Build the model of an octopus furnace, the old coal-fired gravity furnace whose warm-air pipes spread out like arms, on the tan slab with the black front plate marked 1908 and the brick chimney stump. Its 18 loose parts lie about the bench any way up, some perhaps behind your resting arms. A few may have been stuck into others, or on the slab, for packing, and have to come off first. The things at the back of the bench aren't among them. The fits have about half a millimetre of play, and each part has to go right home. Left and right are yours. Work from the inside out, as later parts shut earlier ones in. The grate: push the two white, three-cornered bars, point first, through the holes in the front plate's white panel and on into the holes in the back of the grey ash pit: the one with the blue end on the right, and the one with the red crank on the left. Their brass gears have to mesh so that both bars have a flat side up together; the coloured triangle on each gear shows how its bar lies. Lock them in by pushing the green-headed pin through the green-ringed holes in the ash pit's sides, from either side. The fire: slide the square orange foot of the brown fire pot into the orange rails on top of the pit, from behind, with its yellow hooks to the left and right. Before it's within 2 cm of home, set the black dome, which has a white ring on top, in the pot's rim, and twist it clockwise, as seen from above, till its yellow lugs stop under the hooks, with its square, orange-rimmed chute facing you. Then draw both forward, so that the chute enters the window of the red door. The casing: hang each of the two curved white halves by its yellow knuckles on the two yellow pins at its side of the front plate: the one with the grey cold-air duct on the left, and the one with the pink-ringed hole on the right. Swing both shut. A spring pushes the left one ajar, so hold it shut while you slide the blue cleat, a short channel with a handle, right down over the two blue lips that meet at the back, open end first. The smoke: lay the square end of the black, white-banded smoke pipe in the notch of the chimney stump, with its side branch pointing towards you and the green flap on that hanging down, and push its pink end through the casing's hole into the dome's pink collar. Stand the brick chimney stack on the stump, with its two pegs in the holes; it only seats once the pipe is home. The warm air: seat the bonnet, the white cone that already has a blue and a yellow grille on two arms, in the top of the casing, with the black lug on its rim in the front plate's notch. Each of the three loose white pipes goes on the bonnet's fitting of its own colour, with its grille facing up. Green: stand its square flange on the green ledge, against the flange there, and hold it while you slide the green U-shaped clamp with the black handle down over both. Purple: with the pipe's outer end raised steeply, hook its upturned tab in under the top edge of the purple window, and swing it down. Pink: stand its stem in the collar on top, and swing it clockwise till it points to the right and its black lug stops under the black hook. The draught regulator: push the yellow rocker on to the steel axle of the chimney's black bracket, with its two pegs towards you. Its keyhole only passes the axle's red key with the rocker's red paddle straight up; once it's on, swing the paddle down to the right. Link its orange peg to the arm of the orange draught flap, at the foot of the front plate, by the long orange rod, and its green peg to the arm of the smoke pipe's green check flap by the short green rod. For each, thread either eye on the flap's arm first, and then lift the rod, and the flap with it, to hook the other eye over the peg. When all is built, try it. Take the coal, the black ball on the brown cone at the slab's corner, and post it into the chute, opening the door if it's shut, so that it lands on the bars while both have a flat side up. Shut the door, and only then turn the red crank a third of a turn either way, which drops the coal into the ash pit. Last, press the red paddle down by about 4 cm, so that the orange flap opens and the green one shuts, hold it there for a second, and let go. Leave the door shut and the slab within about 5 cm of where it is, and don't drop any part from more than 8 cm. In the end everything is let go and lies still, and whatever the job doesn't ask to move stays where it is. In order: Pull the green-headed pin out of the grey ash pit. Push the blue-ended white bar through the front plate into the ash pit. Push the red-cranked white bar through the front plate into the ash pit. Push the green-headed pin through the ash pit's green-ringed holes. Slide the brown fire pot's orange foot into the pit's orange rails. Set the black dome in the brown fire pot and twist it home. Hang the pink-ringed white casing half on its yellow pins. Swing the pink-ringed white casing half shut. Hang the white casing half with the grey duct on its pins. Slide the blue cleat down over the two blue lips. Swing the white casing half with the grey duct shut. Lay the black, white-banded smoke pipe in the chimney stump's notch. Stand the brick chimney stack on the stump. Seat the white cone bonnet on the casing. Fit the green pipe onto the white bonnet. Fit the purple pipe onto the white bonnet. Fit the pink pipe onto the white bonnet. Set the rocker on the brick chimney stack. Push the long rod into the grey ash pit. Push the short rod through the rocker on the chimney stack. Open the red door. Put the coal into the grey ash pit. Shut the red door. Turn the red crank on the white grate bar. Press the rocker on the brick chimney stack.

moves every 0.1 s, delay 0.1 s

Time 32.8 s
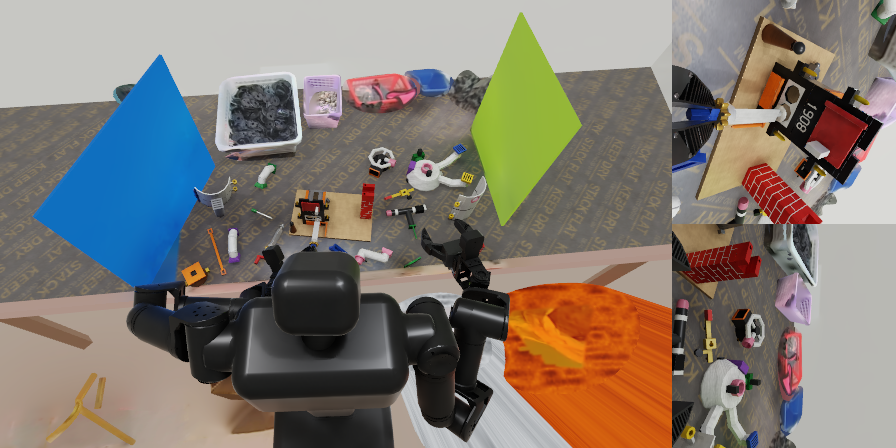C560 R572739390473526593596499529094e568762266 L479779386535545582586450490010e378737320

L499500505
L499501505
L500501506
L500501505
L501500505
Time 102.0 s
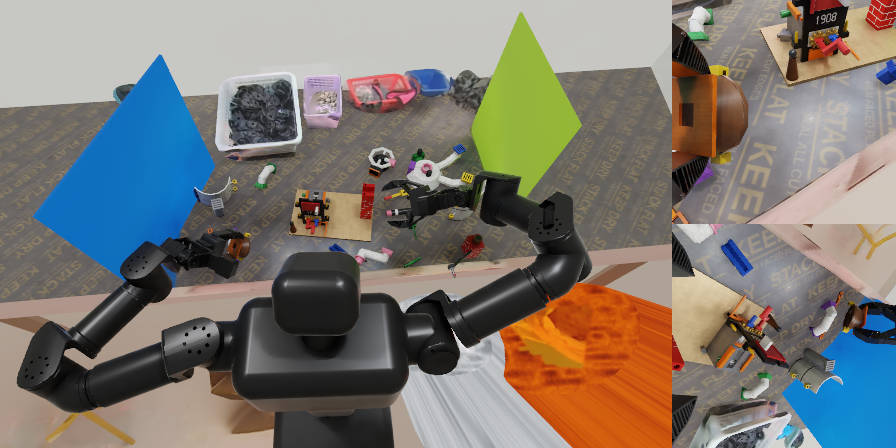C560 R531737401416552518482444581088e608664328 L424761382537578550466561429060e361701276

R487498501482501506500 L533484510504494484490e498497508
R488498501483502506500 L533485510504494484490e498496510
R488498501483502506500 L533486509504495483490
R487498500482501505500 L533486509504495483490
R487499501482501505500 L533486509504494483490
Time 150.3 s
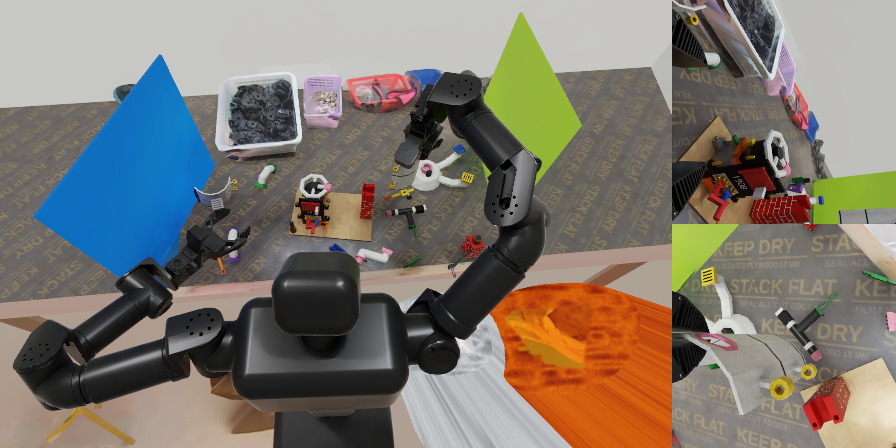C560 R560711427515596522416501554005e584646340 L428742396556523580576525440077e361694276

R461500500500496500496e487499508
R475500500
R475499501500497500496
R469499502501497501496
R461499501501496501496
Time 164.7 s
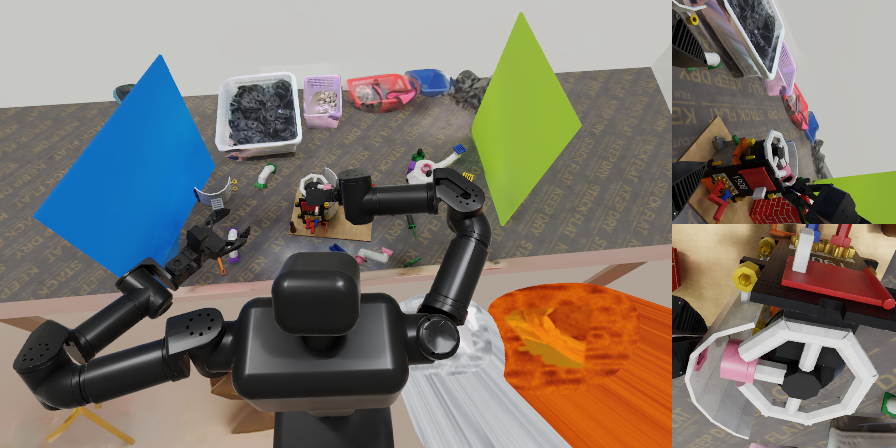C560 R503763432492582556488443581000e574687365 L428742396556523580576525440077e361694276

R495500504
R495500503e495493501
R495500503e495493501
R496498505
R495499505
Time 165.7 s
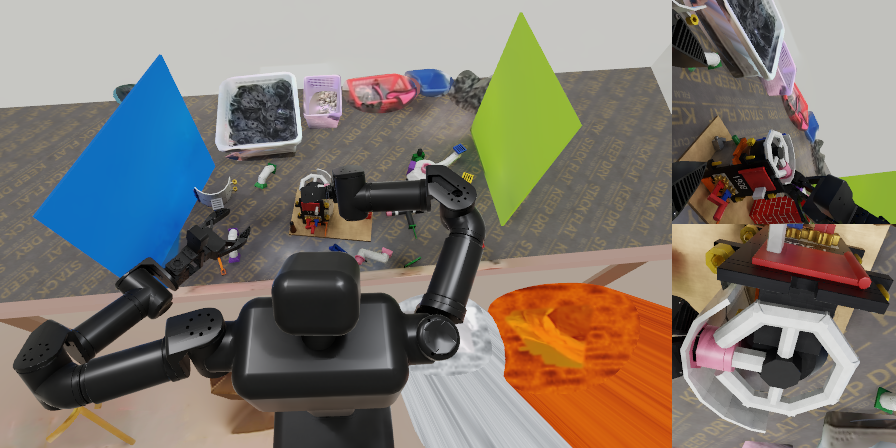C560 R500763434491582556488443582000e570685366 L428742396556523580576525440077e361694276

R509494491
R509493490
R506487489
R505481486
R502486491
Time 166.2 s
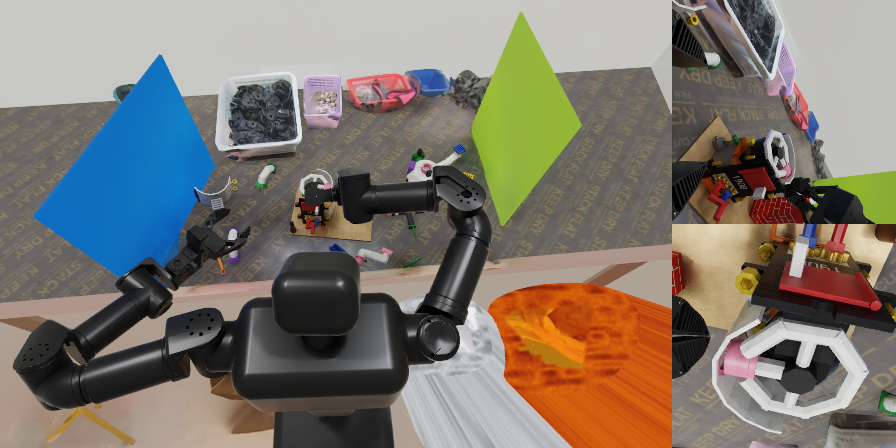C560 R504758429492582556488443582000e574683364 L428742396556523580576525440077e361694276

R500495497e502493498
Re501495499
hold
hold
hold
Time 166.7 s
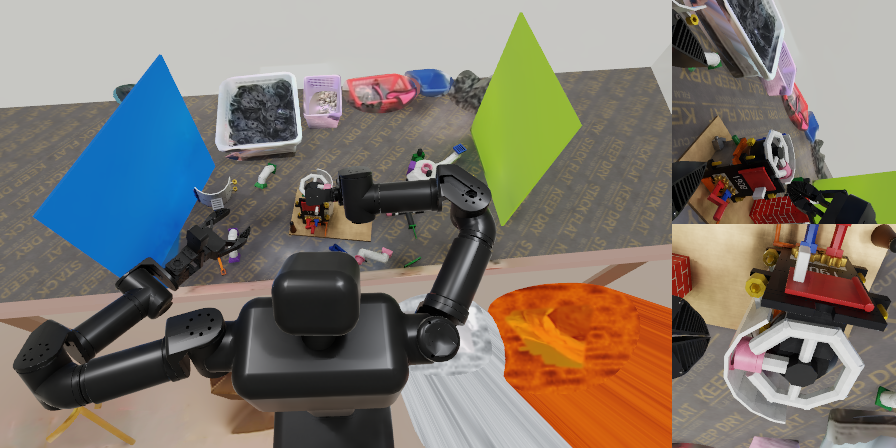C560 R504756428492582556488443581000e576680363 L428742396556523580576525440077e361694276

R514484504498497502500
R528467507495494503500
R540455514495494503500
R538457511495494503500
R540459512495495503500
R539458512495494503500
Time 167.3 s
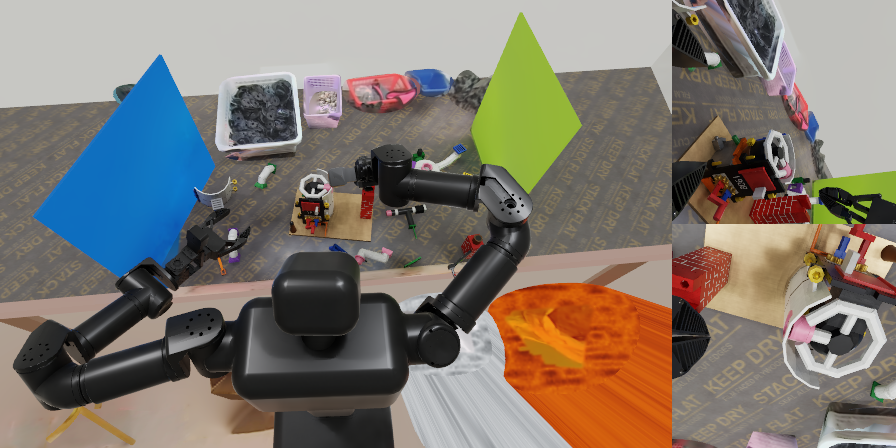C560 R519738431480587544480452585000e592670351 L428742396556523580576525440077e361694276

R534465514494493503500
R529471515493492504500
R509497512493494504500
R491519511495497503500
R478532503495495502500
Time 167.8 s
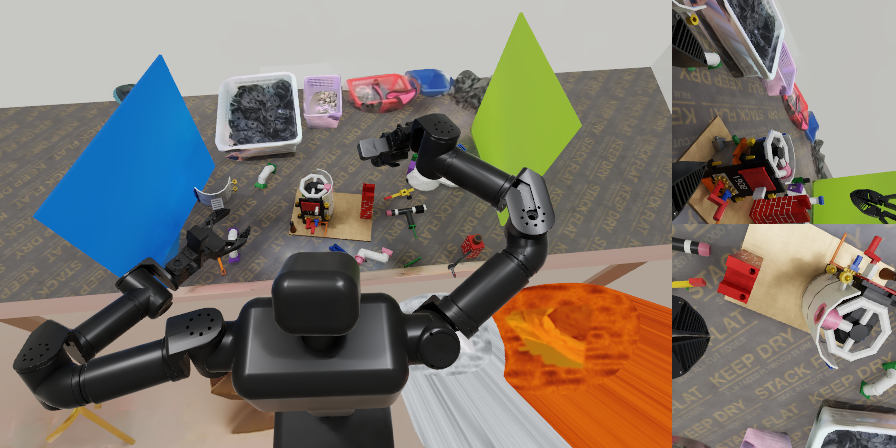C560 R528730436470590533472459587000e597669346 L428742396556523580576525440077e361694276

R479530503496495502500
R479529504496496502500
R478530503495496502500
R478530503495496502500
R479530504496496502500
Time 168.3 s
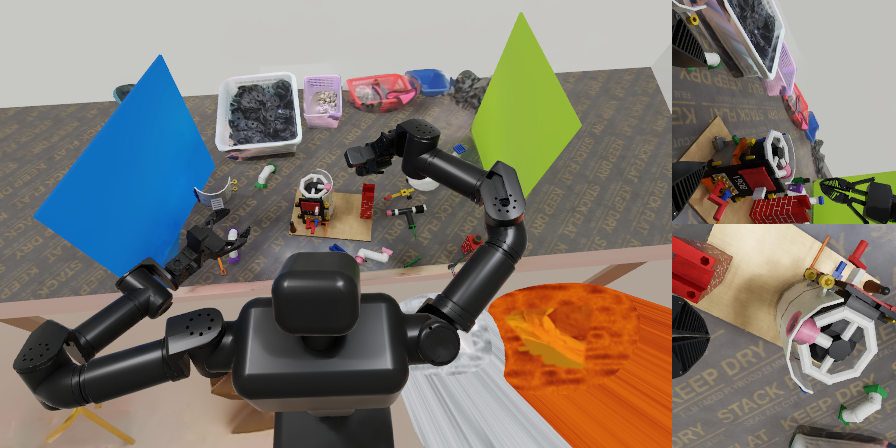C560 R517745438465591523466465587000e589675355 L428742396556523580576525440077e361694276

R480528503496497502500
R488518502497498502500
R489514502498498502500
R490513503
R489514501498498501500
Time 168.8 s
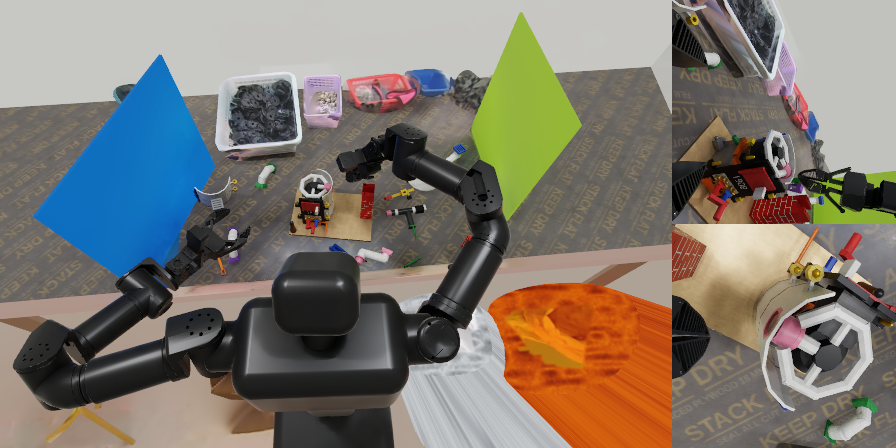C560 R509756439461591517462468587000e583682360 L428742396556523580576525440077e361694276

R492511501
R493509502498499501500
R494507501
R495505501
R496505500
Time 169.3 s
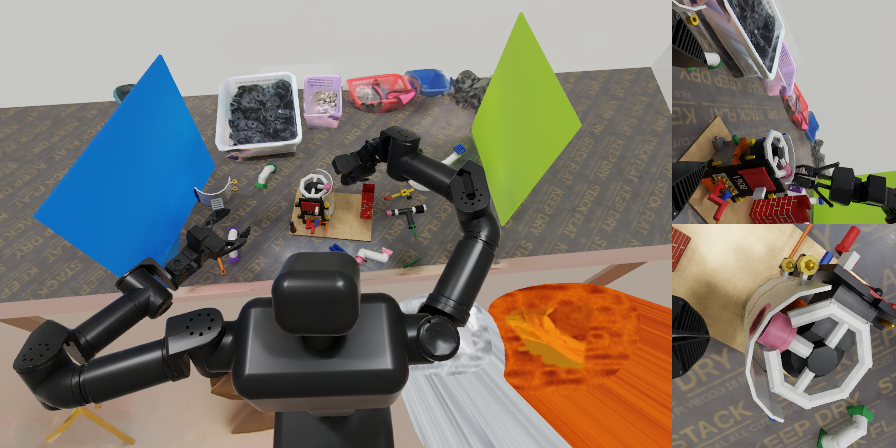C560 R506761440460591514461470587000e578685363 L428742396556523580576525440077e361694276

R495505500499499501500
R496505500
R496504501
R498502500
hold
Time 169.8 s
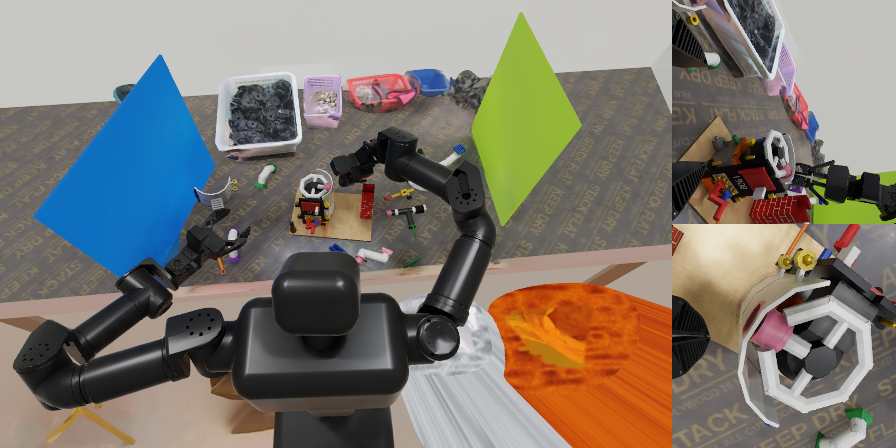C560 R504763440460591512460470587000e577687364 L428742396556523580576525440077e361694276

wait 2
R497500500
R494500500
R493500501
R495499501
R496500501
R495500501
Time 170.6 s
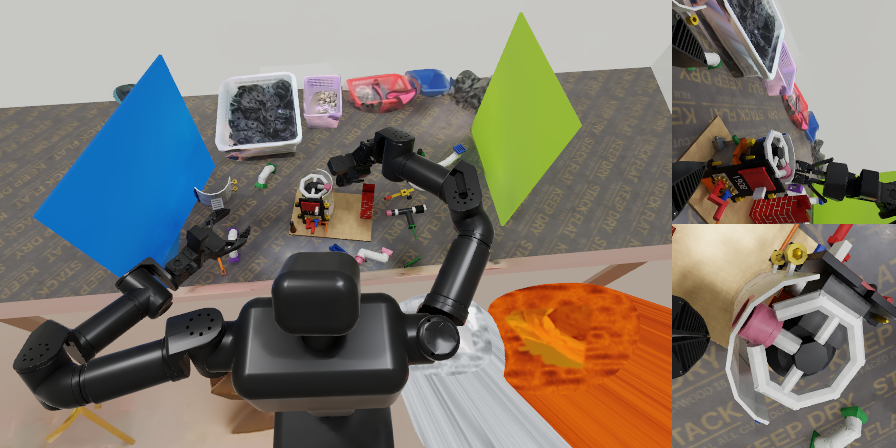C560 R502763440459591512460470587000e575687364 L428742396556523580576525440077e361694276

R493500501499499500500
R496500501
R496500501
R495500501
R494499500
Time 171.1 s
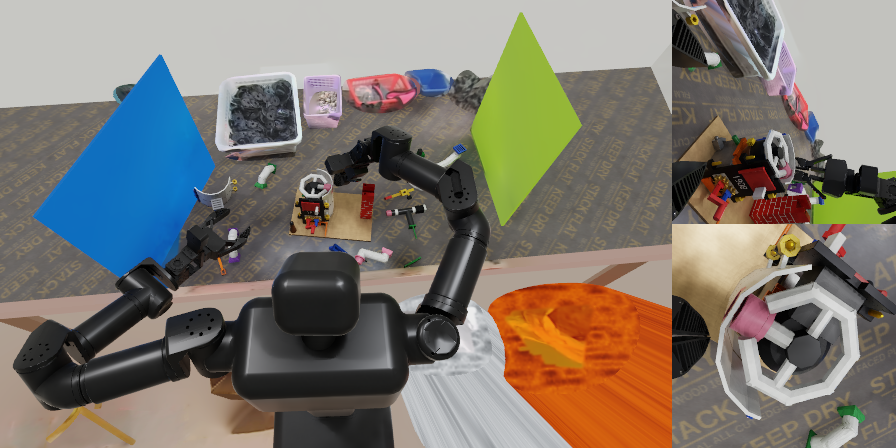C560 R499763441459591511459471586000e573687365 L428742396556523580576525440077e361694276

R495500501
R495500501
R494500501
R494500501
R494500500
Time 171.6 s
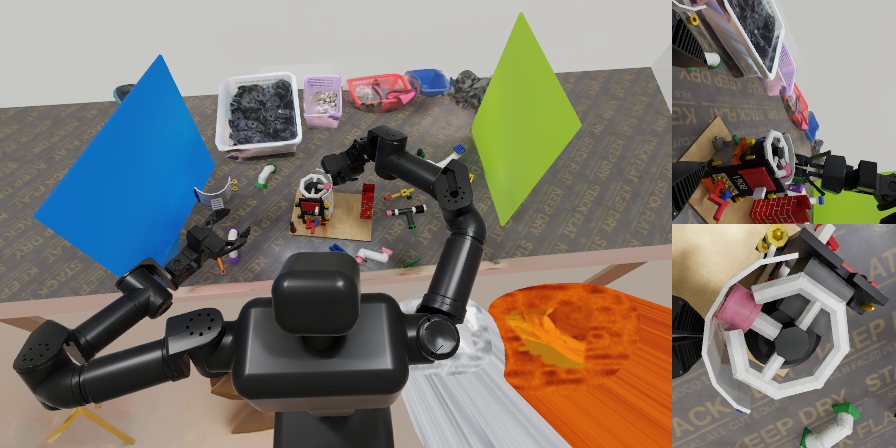C560 R497763442459591512459471586000e571687366 L428742396556523580576525440077e361694276

R493500500
R494500499
R495500498
R500500500
R500500500500500500500
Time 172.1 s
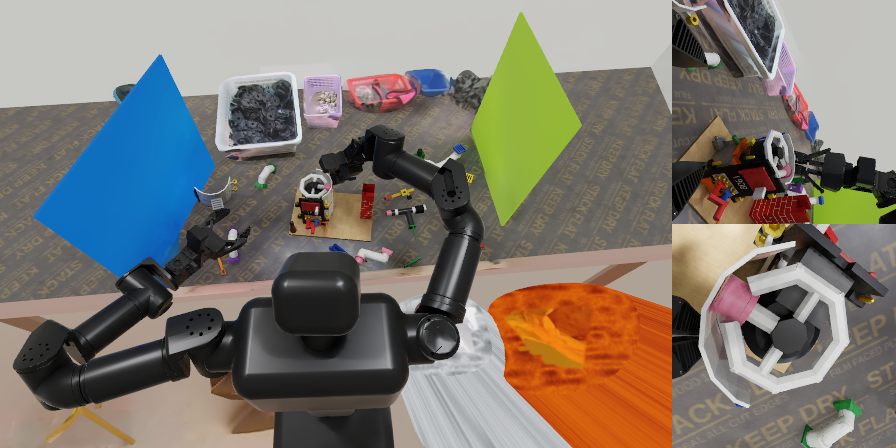C560 R496763442460591512460471587000e570688366 L428742396556523580576525440077e361694276

hold
hold
hold
R507496498
R512493497
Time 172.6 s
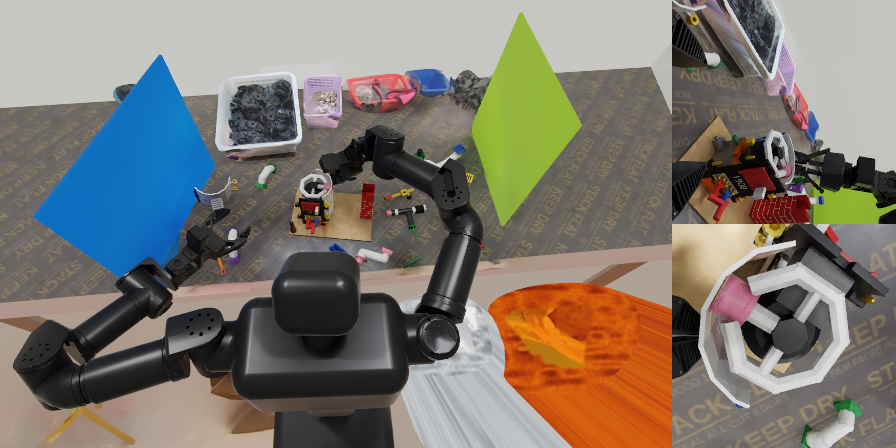C560 R496763442460591512460471587000e570687366 L428742396556523580576525440077e361694276

R513492498
R513487498
R513481497
R508486499
R503495500
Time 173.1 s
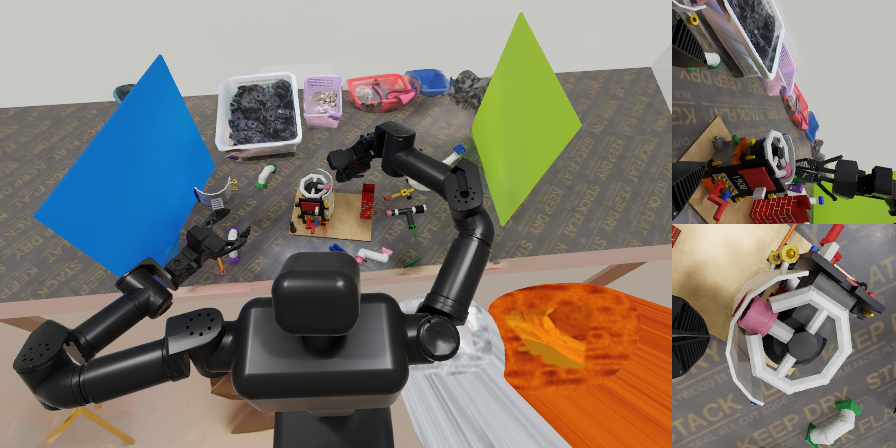C560 R502757441460591512459471587000e576684364 L428742396556523580576525440077e361695276

hold
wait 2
R512492495 L495504504499495499500
R523483489 L491509507498491499500
R528478488 L492513506497490499500
R518485491 L497509504498493499500
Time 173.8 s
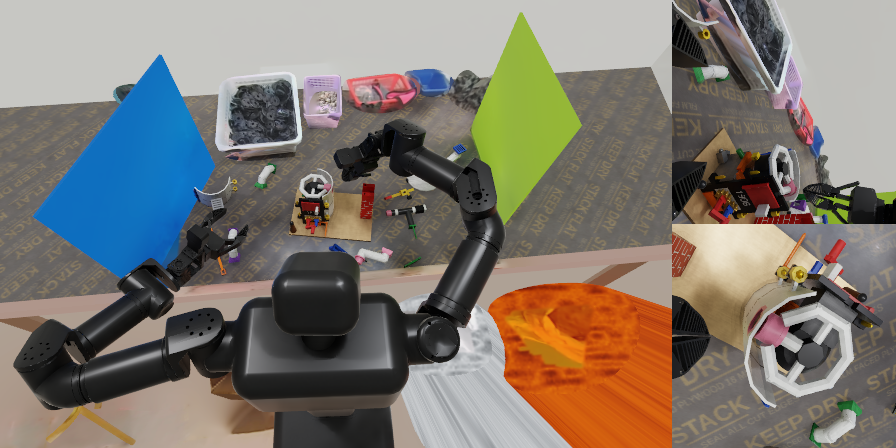C560 R508752438459591512460471587000e582681361 L425744398548524584581524447077e360695276

R518486491 L497509504498493499500
R523483488 L493511506498491499500
R528479488 L492513506497490498500
R518486492 L496509504498494499500
R519489491 L497509504498494499500
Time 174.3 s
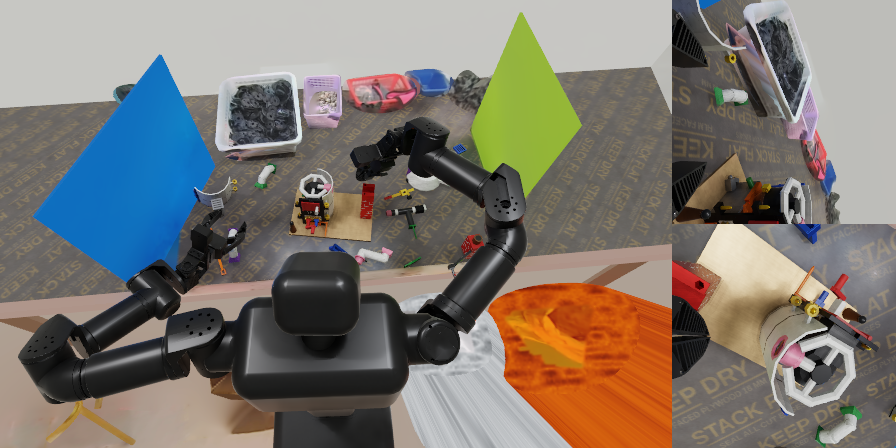C560 R519743432459591512460471587000e592677353 L420749401534527590589521460077e360696280

R526489486 L493511506497490499500
R532486486 L493513507497490499500
R520491490 L497508504498494499500
R520496490 L495509504498493499500
R527500486 L491511507498490499500
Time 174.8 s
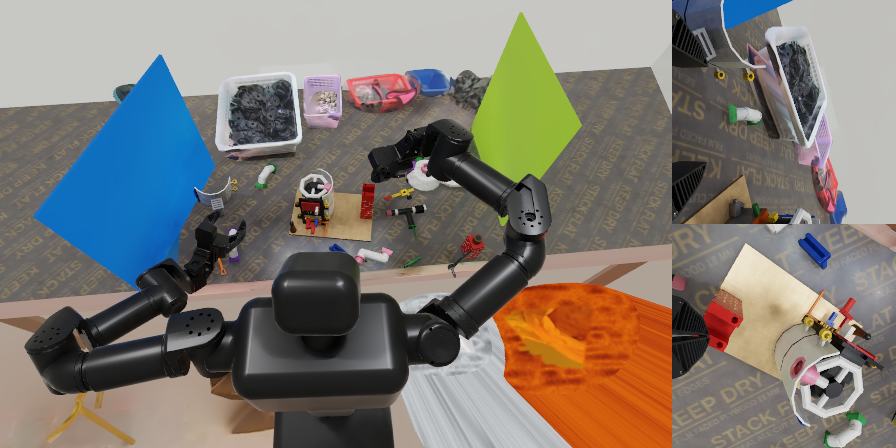C560 R530738426459591512460471587000e601676345 L416754404520530593595518474077e359698284

R534500485 L493513508497490499500
R521500489 L495509505498494499500
R521500489 L494508505498494499500
R528501486 L490511507498490499500
R534502485 L491512508498489499500
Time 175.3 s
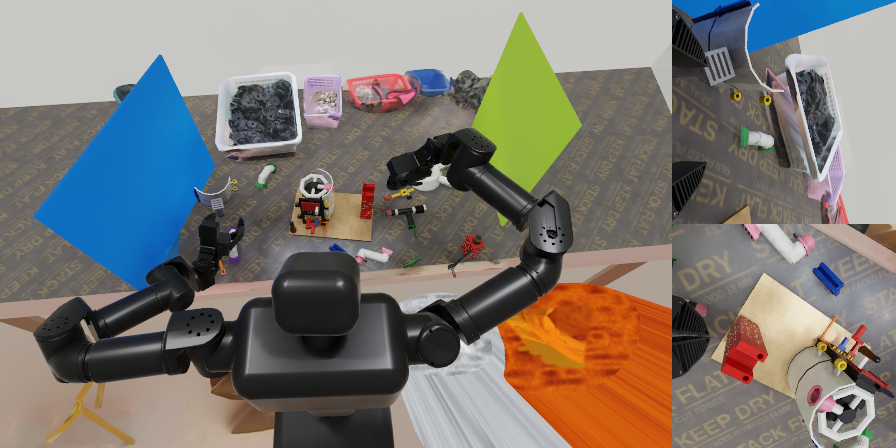C560 R543738418459591512459471587000e609679336 L412759407505533594598516489077e359701290

R521502489 L495509505498493499500
R508501496 L492512507497491499500
L485516511496485499500
L487517512497485499500
L489514510498487499500
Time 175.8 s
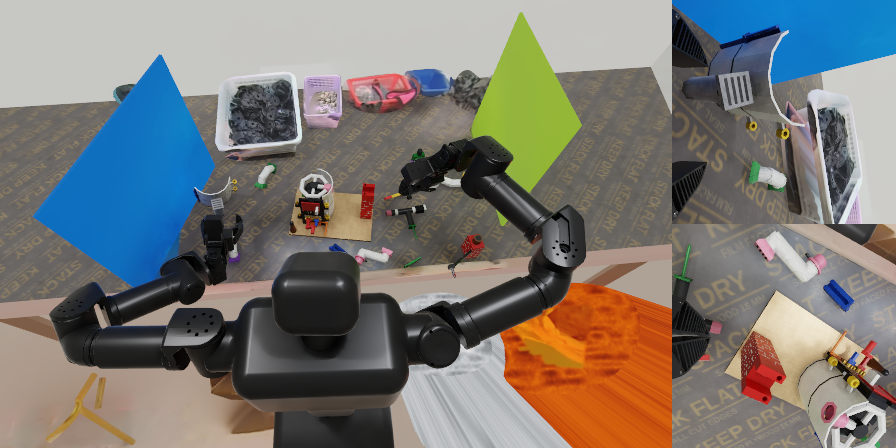C560 R550739415459591512460471587000e614681330 L405765412485538591598514510077e360705300

L491513507497490499500
L496508505498495500500
L496505505499495500500
L495505505499494499500
L496506505499495499500
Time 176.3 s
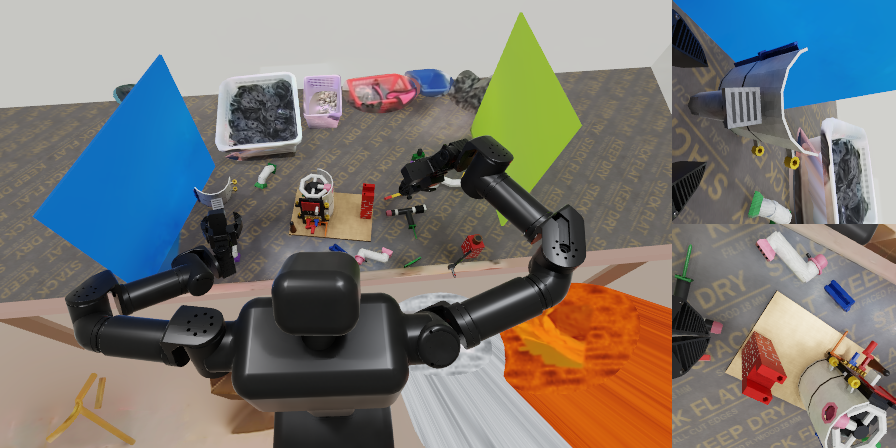C560 R550739415460591512460471587000e614681330 L401770415472541587596514525077e362708309

L496505504499496500500
L497505503499496500500
L497504503499496500500
L497504503499496499500
L497503503500497499500
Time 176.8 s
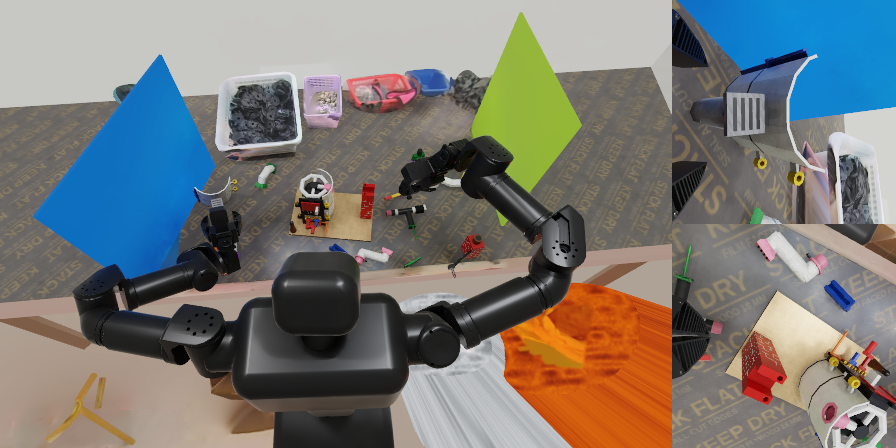C560 R550739415460591512460471587000e614681330 L399772416465543583594514532077e363710313

L499502502500498500471
L500501501500499500471
L501501501500500500477e500504498
L500501501500500500491
hold
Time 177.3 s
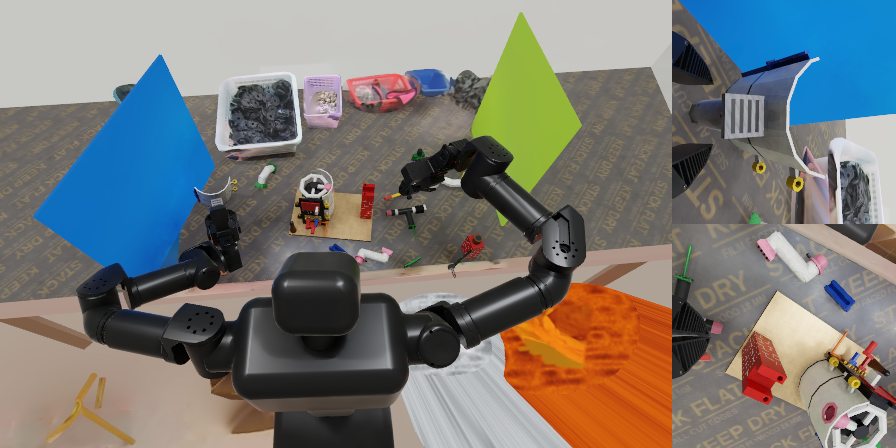C560 R550739415460591512460471587000e614681330 L399773417463543582593514534050e364711314

hold
hold
hold
hold
hold
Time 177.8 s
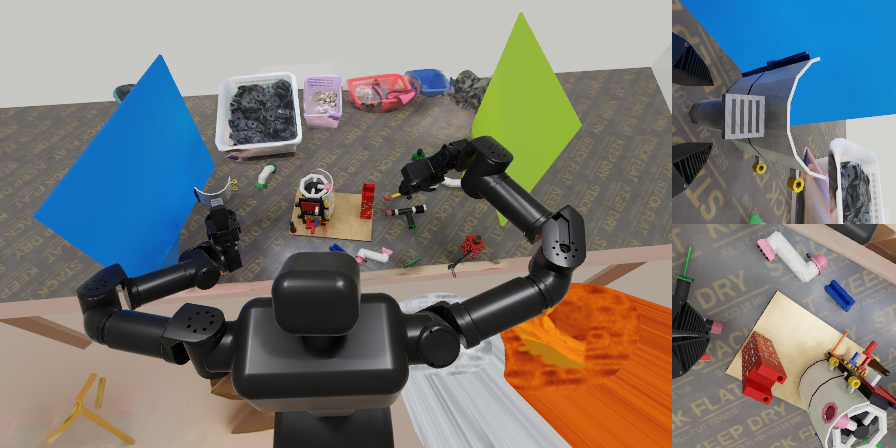C560 R550739415460591512460471587000e614681330 L399773417463543582593514534049e364711314

hold
hold
L497504508
L494507514500501500500
L494508515
L495505511
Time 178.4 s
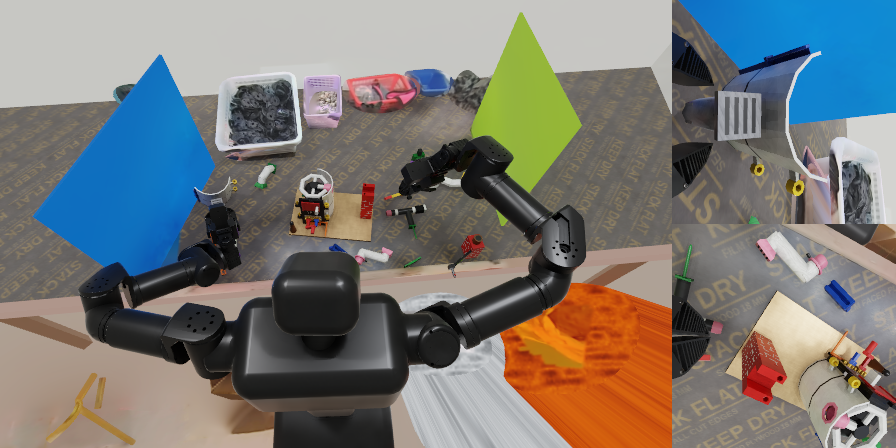C560 R550739415460591512460471587000e614681330 L397775421464543583593514533049e365712315

L497504509
L497504508
L498503507
L498502505
L498502505
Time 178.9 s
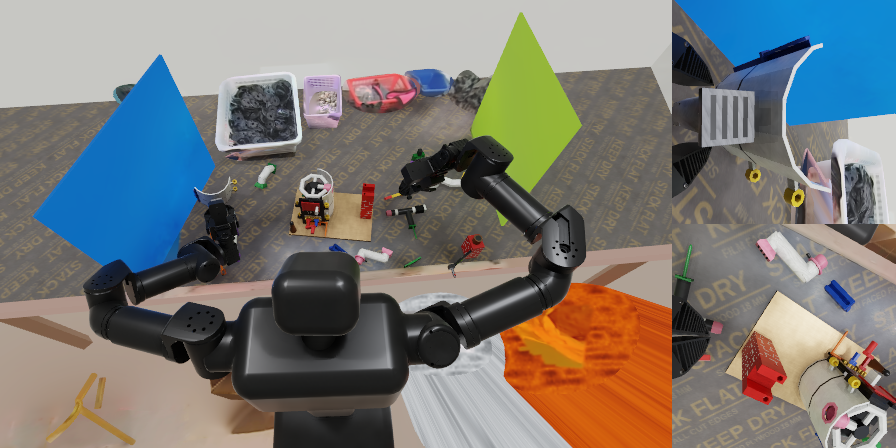C560 R550739415460591512460471587000e614681330 L395777425464543583593514533049e366713318

L498503506
L498503507
L499502504
hold
hold
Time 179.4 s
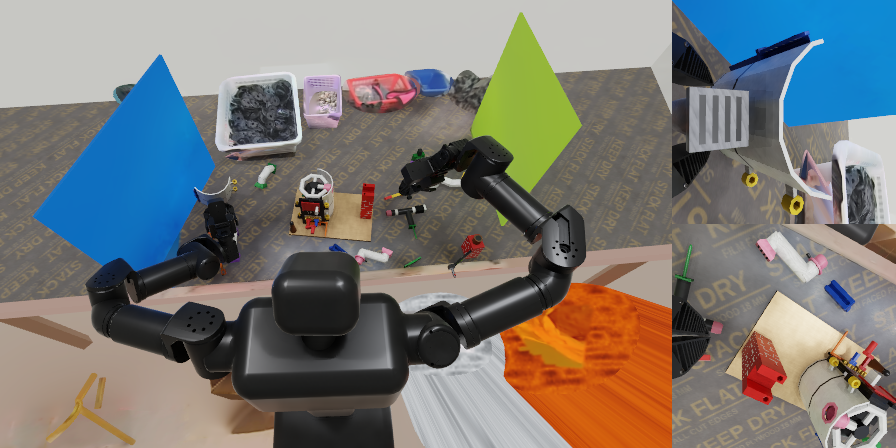C560 R550739415460591512460471587000e614681330 L394778427464543583593514533049e366713319

hold
hold
L501500500500500499460
L501500500500500499460
L500500500500501500461
L500500500500501500467
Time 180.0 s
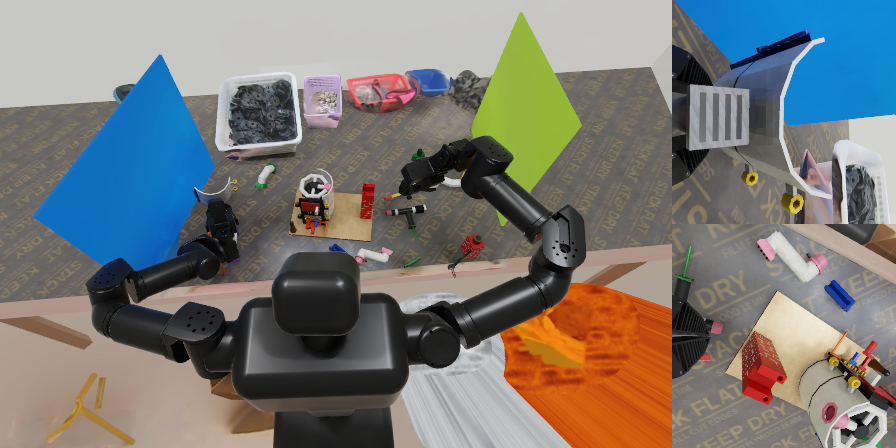C560 R550739415460591512460471587000e614681330 L395778427465543583593513533034e366713318

L500500500500500500467
L499500500500500500467
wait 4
L504482500499504500490
L508465500498508500490
L515467504498513499490
L520481506497517499490
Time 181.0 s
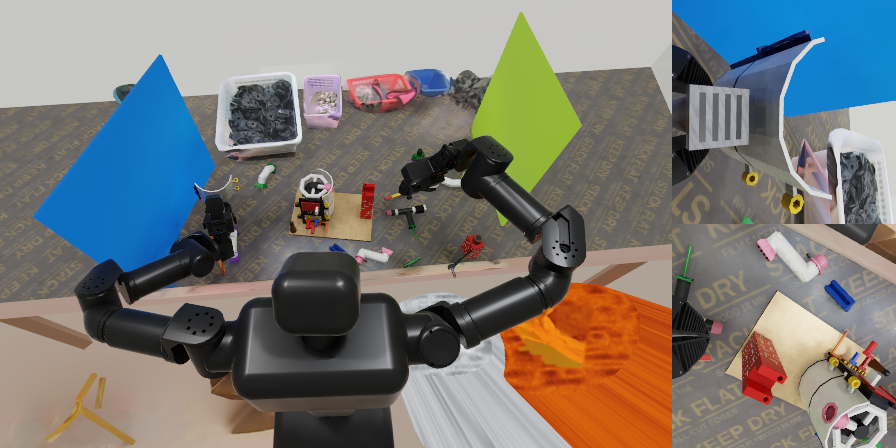C560 R550739415460591512460471587000e614681330 L397772426472547584596514524034e364709315

L520492504496518500490
L519491505497518500490
L518491505497518500490
L517491505496518500490
L516491505496517501490
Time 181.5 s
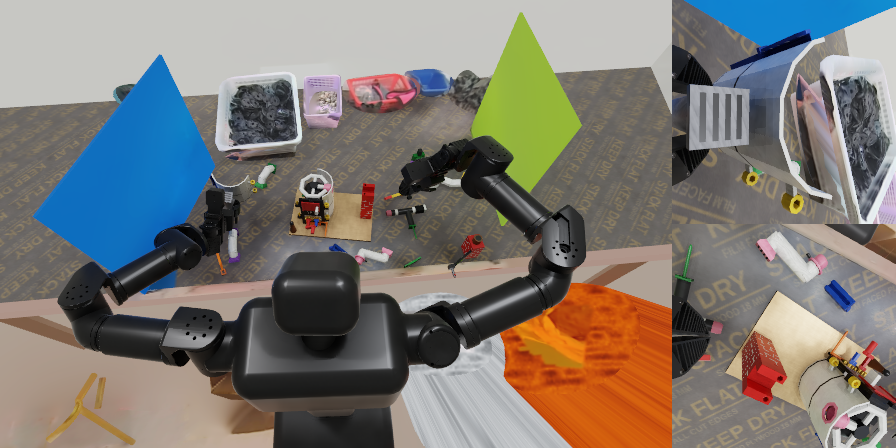C560 R550739415460591512460471587000e614681330 L409770427505556583598513485034e362704310

L516490506497517501490
L517492506497518500490
L516492506496518500490
L518492506496517500490
L519491507497517500490
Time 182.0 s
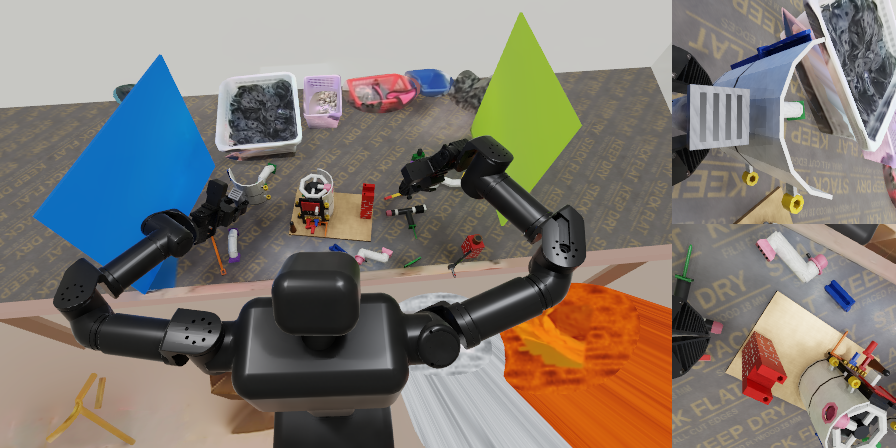C560 R550739415460591512460471587000e614681330 L418768427528562573589511456034e362702312

L519492506497518500490
L518492506496518500490
L518492506496518500490
L518492506496518500490e508505520
L518493506496518500490e509506522
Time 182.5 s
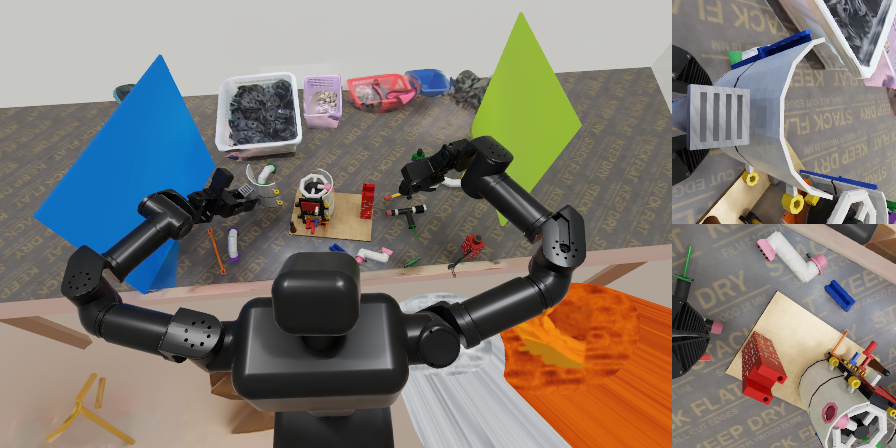C560 R550739415460591512460471587000e614681330 L428766428550568554569506428034e365701320

L520494505496517499490
L522497504497515500490
L521498504498511500490
L519499503498508499490
L513499502499506500490
